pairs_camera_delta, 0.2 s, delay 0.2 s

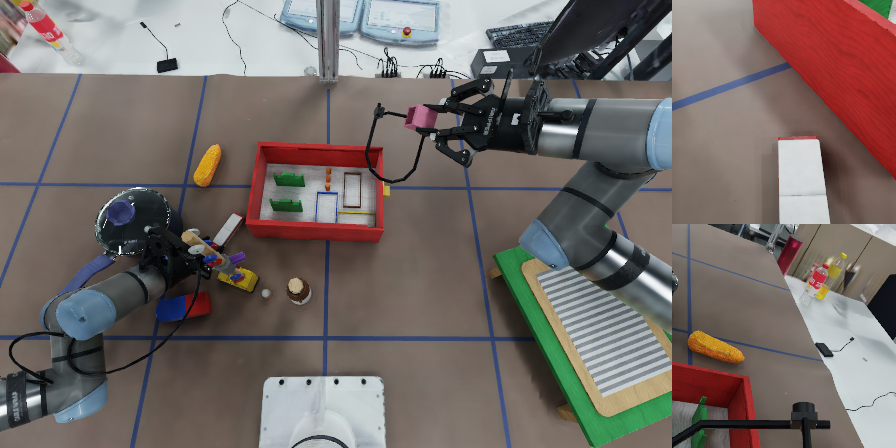R 156 -178 539, -75 -26 61, 25 -96 -10, 35. L -309 54 788, 35 -32 88, 86 48 -17, 41. Camera 788, 1 -36 -93

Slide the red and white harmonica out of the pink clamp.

R: position x=+0 y=+0 z=+0 grip=-35 | L: position x=-9 y=+8 z=-24 rotation rx=+0.0 ry=+0.0 rz=-0.1 grip=-1
